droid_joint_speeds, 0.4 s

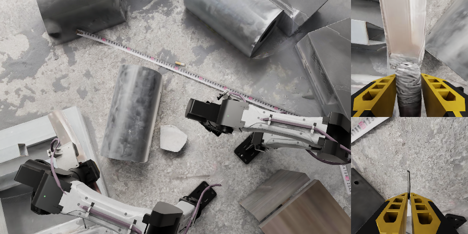R joints 30 70 48 -59 3 115, 189 -72 87, 15 3 -99, -98 -9 -16, 3. L joints 26 105 102 -83 3 42, 325 325 177, 10 -1 -100, -27 -96 -2, 38. Camera 182 81 981, 10 -9 -99, -69 -72 0

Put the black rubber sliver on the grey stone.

[0.30, 0.30, 0.23, 0.07, -0.02, -0.19, 1.00, 0.19, 0.17, -0.16, 0.25, 0.06, 0.45, 1.00]
